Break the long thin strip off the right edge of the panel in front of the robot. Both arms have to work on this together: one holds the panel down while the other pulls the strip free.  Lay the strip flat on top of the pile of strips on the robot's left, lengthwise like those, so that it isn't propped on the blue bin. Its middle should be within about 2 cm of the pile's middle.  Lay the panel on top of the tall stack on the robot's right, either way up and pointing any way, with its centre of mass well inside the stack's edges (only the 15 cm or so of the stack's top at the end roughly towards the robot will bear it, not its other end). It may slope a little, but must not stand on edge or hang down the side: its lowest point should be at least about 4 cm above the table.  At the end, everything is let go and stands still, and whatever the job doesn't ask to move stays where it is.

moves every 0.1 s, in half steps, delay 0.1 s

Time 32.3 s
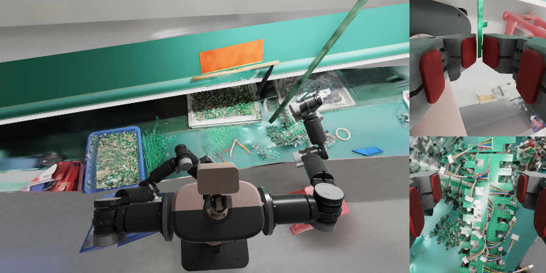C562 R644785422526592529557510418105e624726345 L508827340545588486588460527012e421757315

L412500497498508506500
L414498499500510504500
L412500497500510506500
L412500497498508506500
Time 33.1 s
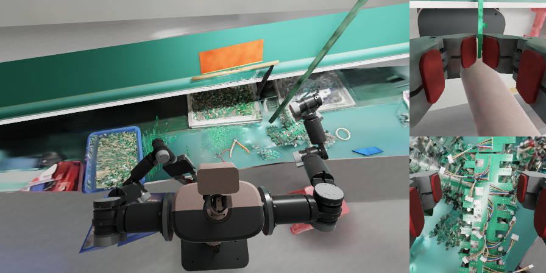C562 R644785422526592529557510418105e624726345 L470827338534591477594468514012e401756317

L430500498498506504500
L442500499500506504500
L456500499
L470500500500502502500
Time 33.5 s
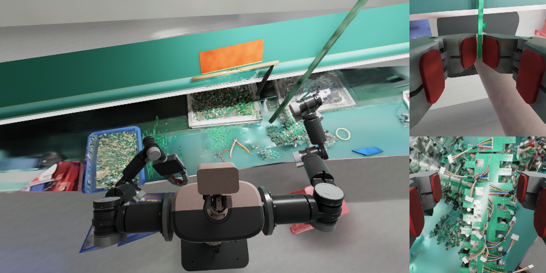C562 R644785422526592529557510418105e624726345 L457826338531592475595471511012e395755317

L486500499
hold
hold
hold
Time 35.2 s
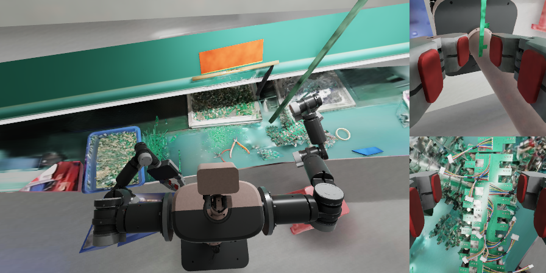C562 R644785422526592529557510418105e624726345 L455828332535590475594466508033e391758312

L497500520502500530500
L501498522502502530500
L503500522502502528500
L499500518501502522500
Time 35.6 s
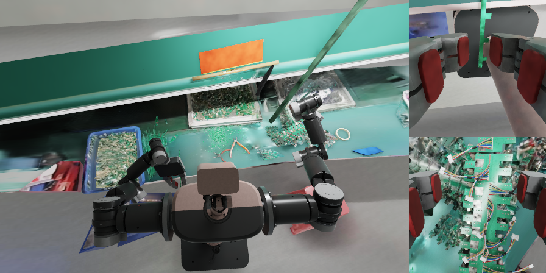C562 R644785422526592529557510418105e624726345 L454828336513596476599489508033e401753320

L499500512501500516500
L502500506502500508500
hold
hold
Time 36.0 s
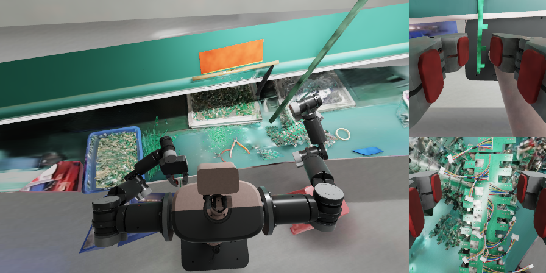C562 R644785422526592529557510418106e624726345 L454828338506597477600496508033e407750324

hold
L500500500500502500492
L500500500500504500492
L498502500500504500493
L500502500500502500494
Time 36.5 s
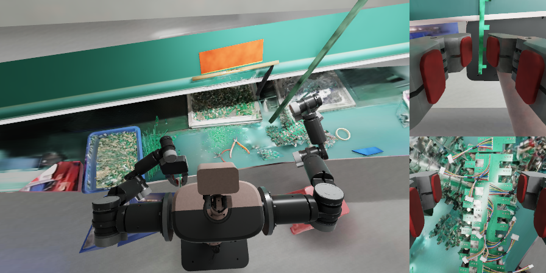C562 R644785422526592529557510418106e624726345 L453828338505597477600496505019e407751324

L500502500500500500494e515510491
L500504500500500500494e517512489
L504504496
hold
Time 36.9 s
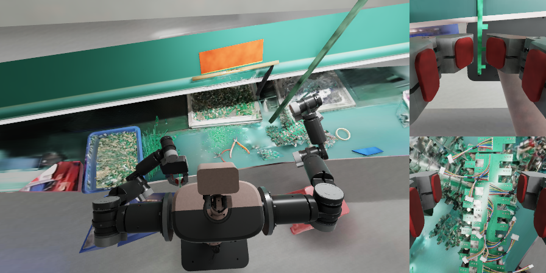C562 R644785422526592529557510418106e624726345 L453829338505597477600496505013e409751323

hold
hold
L500490500
L500480500
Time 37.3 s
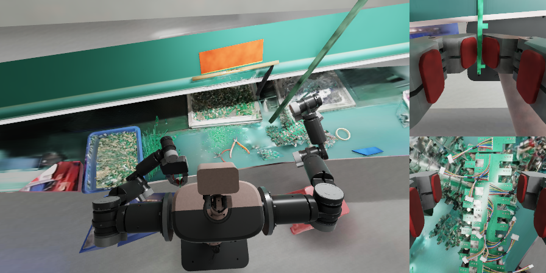C562 R644785422526592529557510418106e624726345 L453828337505597476600496505012e409751323

L500476502
L500476502
L502488500e512502497
L502498500e510506495
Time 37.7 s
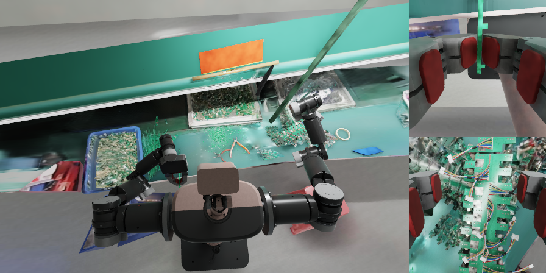C562 R644785422526592529557510418106e624726345 L453824338505597477600496505012e410750324

hold
hold
hold
L490492507
L481486515
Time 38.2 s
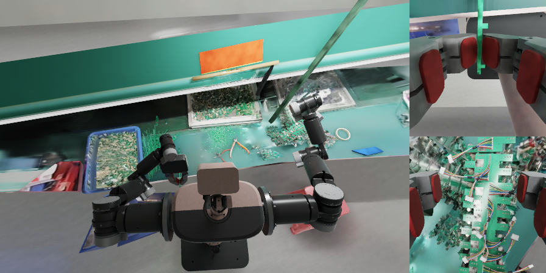C562 R644785422526592529557510418106e624726345 L453823338505597476600496505012e410750324

L468486526
L456486534498498500500
L444490541498496502500
L435496548498494502500
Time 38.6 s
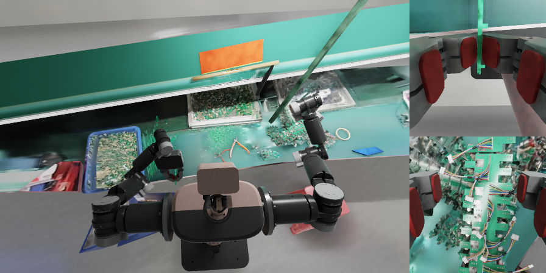C562 R644785422526592529557510418106e624726345 L444821345505597476600497506012e406746327

L431498550
L429498550498494502500
L431498550498494502500
L431498552
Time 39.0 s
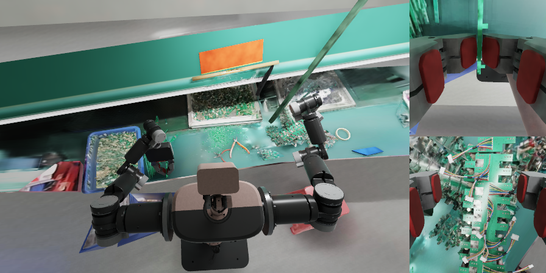C562 R644785422526592529557510418106e624726345 L429821356505596474600497509012e399738331

L437498546498496502500
L444496541498494502500
L456498532
L467502522
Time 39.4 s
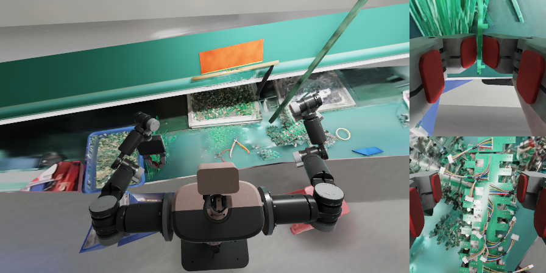C562 R644785422526592529557510418106e624726345 L416821364505596473599498511012e396730335

L477508517498496502500
L485512511
L490512507498498502500
L490514505498496502500
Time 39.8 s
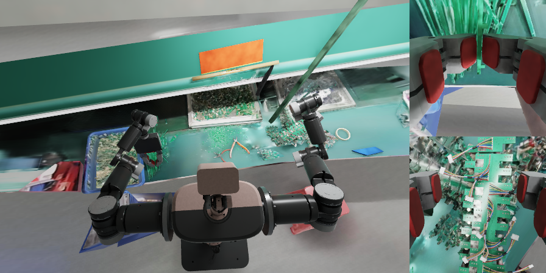C562 R644785422526592529557510418106e624726345 L413823367505596471599499513012e397725337

L496508504
hold
hold
hold
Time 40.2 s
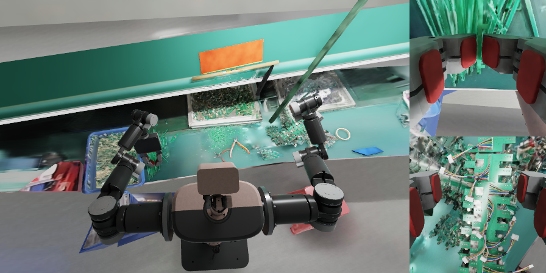C562 R644785422526592529557510418106e624726345 L412824367505596471599500515012e398723338

L500498500500500500508
L498498500500500500508
L498496502500500500513
L500494502500500500511
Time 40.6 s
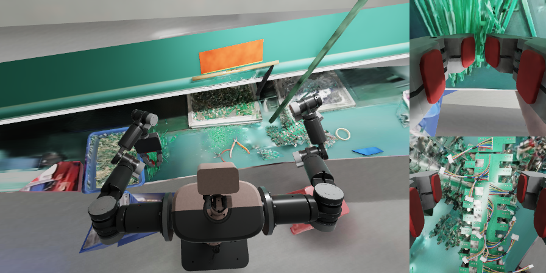C562 R644785422526592529557510418106e624726345 L413823368505596471599499514024e398723338

L500492502500500500513
L500492504500500500507
L500478502
L500464500500500500505
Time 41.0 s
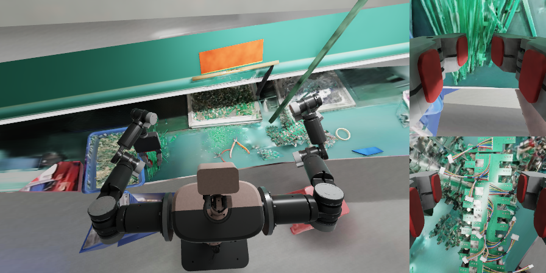C562 R644785422526592529557510418106e624726345 L412821368504596471599500514036e398722338

L500456504506500500514
L500448508510500501511
L493438512522498499528
L491426520536496500529
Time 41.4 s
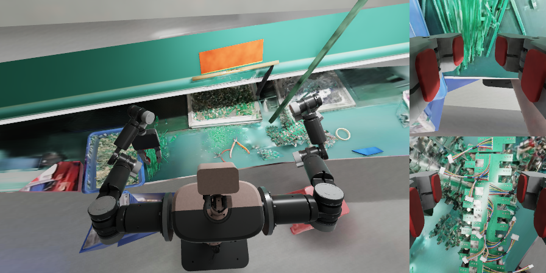C562 R644785422526592529557510418106e624726345 L412808370504598480599499515070e392725336

L489428517538498502528
L491434518534500502521
L497452514524500499515
L498470508514498499509
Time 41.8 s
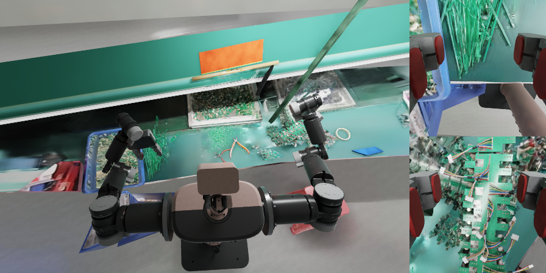C562 R644785422526592529557510418106e624726345 L411794373504600505599495515104e385732331

L498486502506498500500
hold
hold
hold
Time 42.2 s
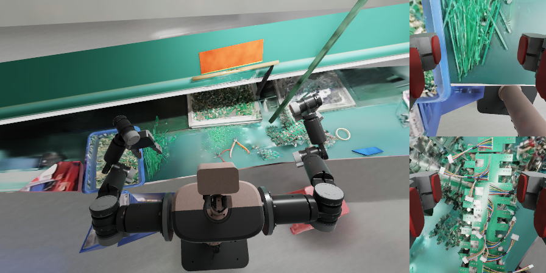C562 R644785422526592529557510418106e624726345 L410793374504600508599495516106e385733330

hold
hold
hold
hold
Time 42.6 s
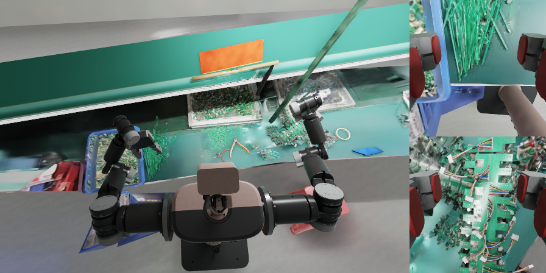C562 R644785422526592529557510418106e624726345 L410793374504600508599495516106e385733330

hold
hold
hold
hold
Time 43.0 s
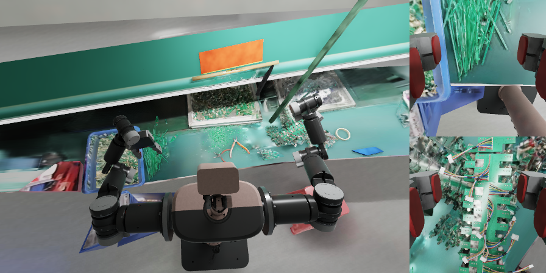C562 R644785422526592529557510418106e624726345 L410793374504600507599495516106e385733330

hold
hold
hold
hold
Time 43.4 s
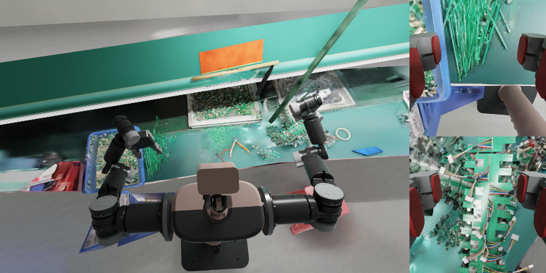C562 R644785422526592529557510418106e624726345 L410793374504600507599495516106e385733330

done
